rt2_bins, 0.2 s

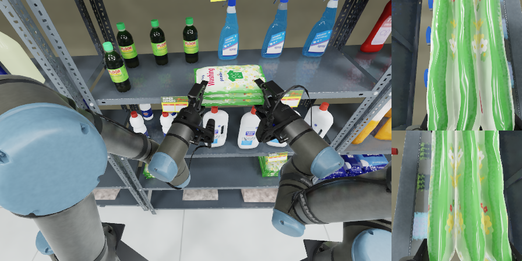R 430 -132 838, 85 51 12, -13 -1 99, 77. L 420 32 838, 94 -34 12, 13 1 -99, 76. Camera -112 -3 1227, 67 10 -74, 9 -99 -5

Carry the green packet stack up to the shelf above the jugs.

0 136 126 126 128 132 128 148 137 126 126 128 131 128 148
